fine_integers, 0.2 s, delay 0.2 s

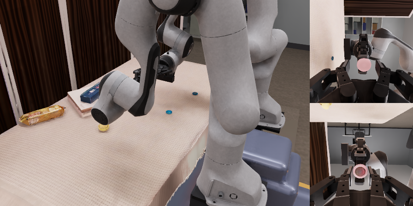R 398 -14 207, 0 100 0, -100 0 -1, 28. L 399 17 206, 2 -100 -1, 0 -1 100, 54. Camera -123 952 715, 40 -77 -50, -89 -46 1
39838,-1430,20724,-12173,12001,12056,2819,39937,1745,20610,15765,99,162,5449

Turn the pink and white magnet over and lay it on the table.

39838,-1430,20724,-12173,12001,12056,1,39877,1569,20941,15759,64,131,535
